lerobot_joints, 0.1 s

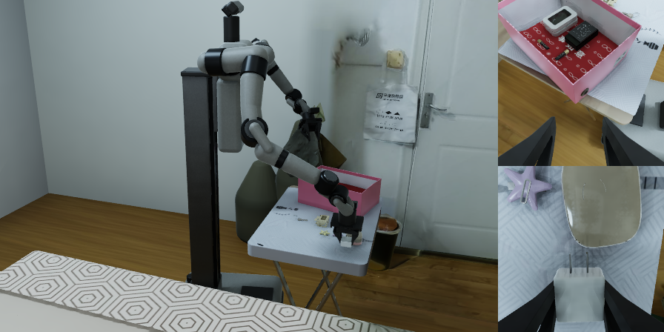R joints -4 35 -6 -71 -38 -3 -65, 467 -346 35, 6 24 -97, 98 -22 1, 36. L joints 9 96 -26 -108 35 -28 -42, 359 283 207, 22 -75 -62, -96 -28 -1, 39. Torso joints 706. Base. Camera 298 -1828 837, -10 93 -34, 99 11 0
{"right_j1.pos": -4.4, "right_j2.pos": 35.4, "right_j3.pos": -6.3, "right_j4.pos": -71.1, "right_j5.pos": -37.6, "right_j6.pos": -2.7, "right_j7.pos": -64.9, "right_grip.pos": 40, "left_j1.pos": 8.6, "left_j2.pos": 95.7, "left_j3.pos": -25.9, "left_j4.pos": -108.5, "left_j5.pos": 35.4, "left_j6.pos": -27.6, "left_j7.pos": -41.8, "left_grip.pos": 44, "t1.pos": 705.7, "forward.pos": 0.0, "left.pos": 0.0, "turn_left.pos": 0.0}

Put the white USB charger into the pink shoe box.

{"right_j1.pos": -2.0, "right_j2.pos": 40.4, "right_j3.pos": -6.3, "right_j4.pos": -80.0, "right_j5.pos": -33.7, "right_j6.pos": 1.4, "right_j7.pos": -67.6, "right_grip.pos": 26, "left_j1.pos": 8.6, "left_j2.pos": 95.7, "left_j3.pos": -25.9, "left_j4.pos": -108.5, "left_j5.pos": 35.4, "left_j6.pos": -27.6, "left_j7.pos": -41.8, "left_grip.pos": 45, "t1.pos": 705.7, "forward.pos": 0.0, "left.pos": 0.0, "turn_left.pos": 0.0}
